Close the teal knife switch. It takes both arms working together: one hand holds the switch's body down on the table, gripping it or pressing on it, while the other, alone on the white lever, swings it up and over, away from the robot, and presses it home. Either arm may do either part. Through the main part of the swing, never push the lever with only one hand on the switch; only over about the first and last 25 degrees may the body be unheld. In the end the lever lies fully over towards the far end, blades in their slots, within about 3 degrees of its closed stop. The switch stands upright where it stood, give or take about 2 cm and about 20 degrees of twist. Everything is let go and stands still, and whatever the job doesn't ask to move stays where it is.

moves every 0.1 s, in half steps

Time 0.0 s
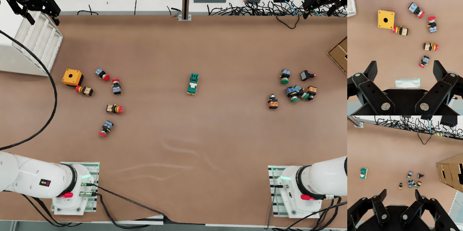C572 R636663401501600496600499509089e640601285 L382657389499599487600501494089e381599279

R479506495500502500460 L527508503506500500491
R459512488500504500460 L552516508512502498491
R438518483500506500460 L580526508518502497492
R426520481502506499460 L596530499522500496500
R423520478504508500460 L601530489524500495500
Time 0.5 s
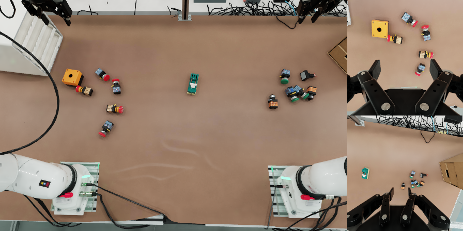C572 R627667400501600495600499508041e639601285 L393661393499600495600501492080e382599278

R445512480504506500460 L569518480518498495500
R448510475504506500467 L563518474518498495500
R447510473504508500483 L563520476520498497500
R437512471504508500491 L575526478524500495500
R451508474504508500500 L560520477518500497500
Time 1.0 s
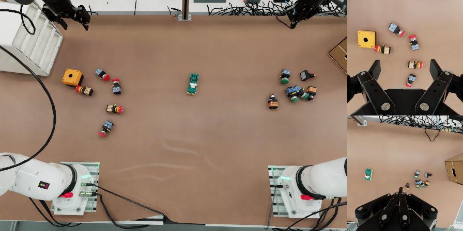C572 R618670398501600495600499505000e637600284 L406666393501600505600499492080e382597271

R449512473504506500500 L560524473518500497500
R446514471504508500500 L563524474521498498500
R437518471504508500500 L572530475523498500500
R451512474503508501500 L552522474520500501500
R449514474503508501500 L553524471520500501500
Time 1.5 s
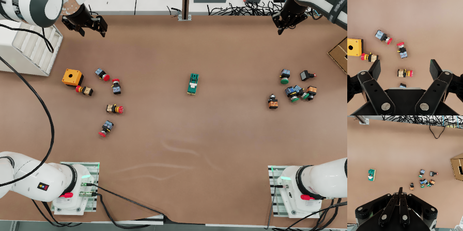C572 R606675394501600495600499502000e635600282 L422673390504599516599498490080e382596265

R449514474504508500500 L553524471522500500500
R441520474505508502500 L562528472523500500500
R452514476505506502500 L547520471519500499500
R449516474503506501500 L549524471520500501500
R449516473503508501500 L551524472522498500500
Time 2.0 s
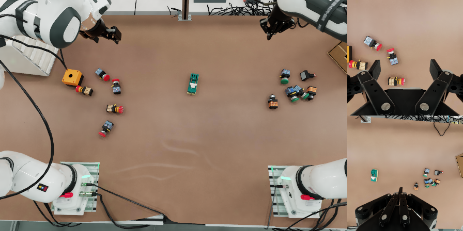C572 R596680392501600496600499500000e634600282 L434679388506596526599497489080e382596261

R441520474503510501500 L561530470525498499500
R453514477505508502500 L547522471519500499500
R449520479505506502500 L548524469519500499500
R447524480503508501500 L549524471521500498500
R440528478503508501500 L561528468525500499500
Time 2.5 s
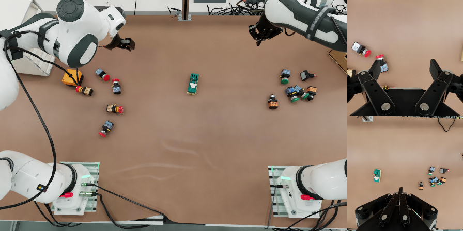C572 R587685388501600497600499496000e632600281 L446686384507593537599498488080e383596259

R452520482503508501500 L544520470521500498500
R449524485503506501500 L548524469521500498500
R448530488503508501500 L549526471521500498500
R439536487503508501500 L559532471525500497500
R451530491503506501500 L545526476518500497500
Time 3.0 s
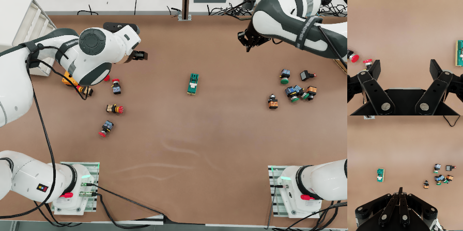C572 R577690384500600497600500493000e631600282 L458692379508587548599498486080e385596258

R450534492503506501500 L548532479518500495500
R448534492502508499500 L550536485520500497500
R441540491502508499500 L562544483522500496500
R453530495504506499500 L552538484516502496500
R453534495504506499500 L556540483513502495500
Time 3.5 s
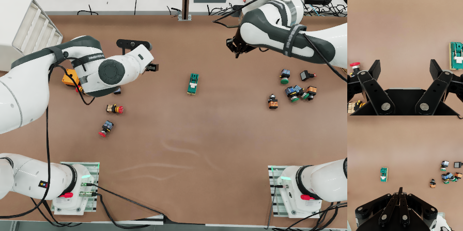C572 R568696382499600497600500491000e628601284 L467699374509582557599499486080e389596260

R453536495504506499500 L559540486517502494500
R446542493504508499500 L567544485521502492500
R458532497506506498500 L558532490514502492500
R455536496505506496500 L565534492512502493500
R453538495505506496500 L566534498516502496500
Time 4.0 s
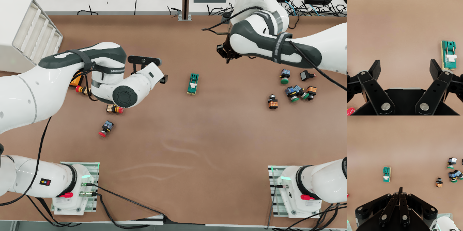C572 R559703379499600497599501487000e626603287 L477708368512575565599499484080e393598267

R446544493504508499500 L573542495522500496500
R458534497504506499500 L563532497516500496500
R456538498504506499500 L568538493516500496500
R456540498506506498500 L571540494518502495500
R447544497506506498500 L576548492521502494500
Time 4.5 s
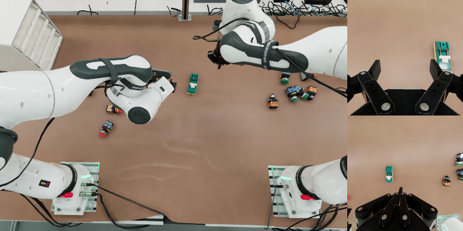C572 R550710377499600498599501484000e623605290 L487716365513567573598500483080e397600276

R456534498506504498500 L565538492517500494500
R456538498504506499500 L569542491517500494500
R454542498504506499500 L570544492519502495500
R448546499504508499500 L576552492523502493500
R456536502504506499500 L564542493517502494500
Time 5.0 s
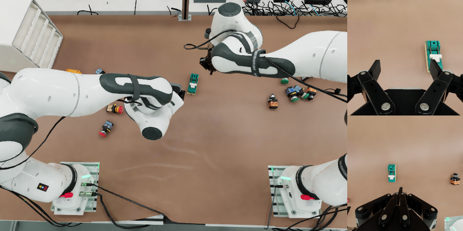C572 R543718374499600498598501481000e619608293 L497726361515558580598500482080e405606286

R454540503504504499500 L567550491517502494500
R450542504 L568552493519502495500
R444548504504504499500 L574558493521502494500
R453536507 L562546493517502494500
R452542508 L561556496517502494500
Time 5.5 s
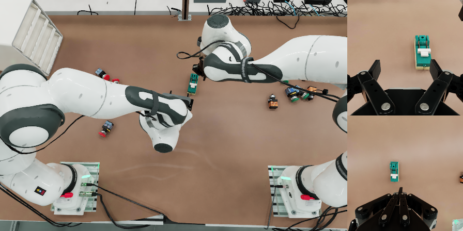C572 R536727371499600498598500480000e615612296 L507736358516550585598501481080e415615295

R450546510 L559560503519502493500
R447552507 L564568505523502493500
R456542508 L553554503518502495500
R457546510 L549552505513502495500
R462546512 L540540510511502496500
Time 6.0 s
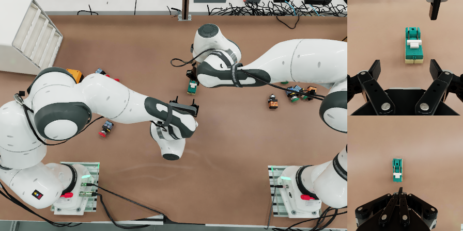C572 R529736369499600498598500480000e611617300 L514748356518542589598502480080e426627301

R462546512 L535530514512502493500
R466542513 L531524514512502493500
R472532515 L525516510510500494500e519538516
R477526518506502498500 L523512508507500495500e513532517
R481520518506502498500 L522508507505500496500
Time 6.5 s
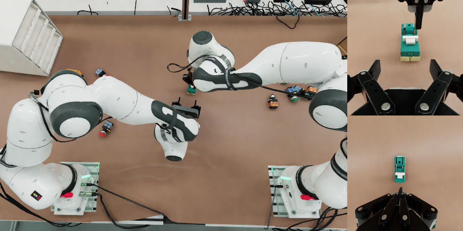C572 R526743368499600497598500480000e608621303 L517753357518538591598502480080e430633303

R483518517506502498500 L520506507505502496500
R483518517506502500500 L519504505505502496500
R482518515506502500500 L517504506505502496500
R482518515506502498500 L517504504
R484518515 L517504504
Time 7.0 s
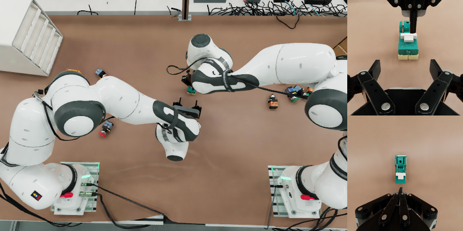C572 R524747368499600498598500480000e606622304 L518755358518538591598502480080e431636304

R485512517 L515500505e500520517
R488506518 L515498505505502496500e499516515
R490502519 L512496504
R490500519506502500500 L510496505
R489498517506502500500 L510494505
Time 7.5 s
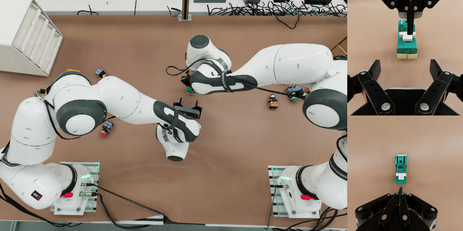C572 R524748369499600498598500480000e606623305 L519756358519537591598502479080e431637305

R489500517 L510492505
R492500512 L508496503
R492502507 L505498502
R495502504
hold
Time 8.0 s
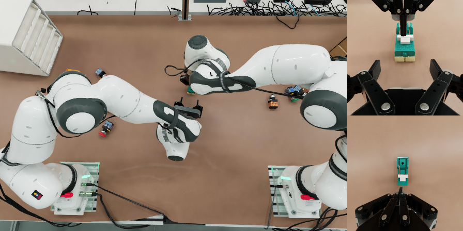C572 R522748370500600500598500479000e604624305 L520755359520536591598500479080e431638306

hold
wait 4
R504508499 L503506514
R505516496 L507512529
R507526495 L509518541
R507532495 L511526551
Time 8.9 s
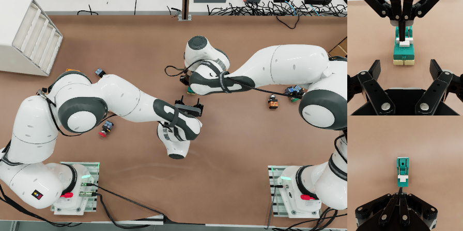C572 R522750371500600500598501479000e604625305 L521755362520535592598499479080e431639307

R507532495 L511530551
R506528493 L513530546
R506520493 L512526538495502504500
R506514493 L513522529496502506500e498524518
R506510493 L512518525496504506500e498520516
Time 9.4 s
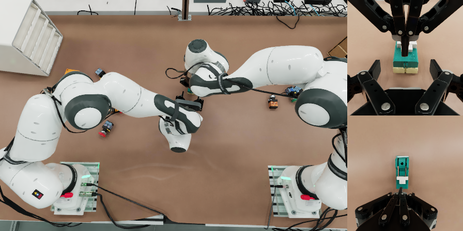C572 R523754371499600500598501479000e603627307 L522758369518534592598499481080e431644310

R506508493 L512516521498504505500
R506508493 L511516517496504506500
R506510493 L512516515496504506500
R506512493 L512514515496504506500
R506512493 L512514515496504506500
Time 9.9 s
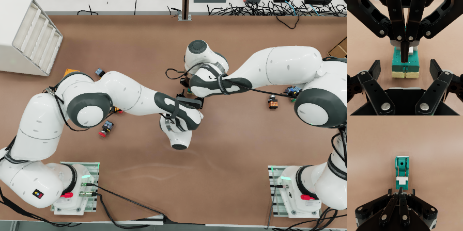C572 R523755371499600500598501479000e603627307 L522760373518534592598499481080e431646312

R504510494 L510512509496504506500
R504506494 L508510505496506506500
R504504494 L508508503498506505500
R504502494 L505508502498506505500
R504502494 L505508502498504505500
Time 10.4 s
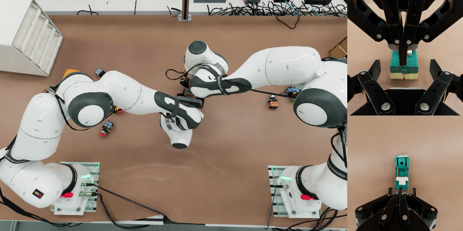C572 R523756371499600500598501479000e603628307 L523761373519535592598499481080e431647312

R504502494 L503506503498504505500
R505502496 L503504503
R505500496
R505500496
R505498496
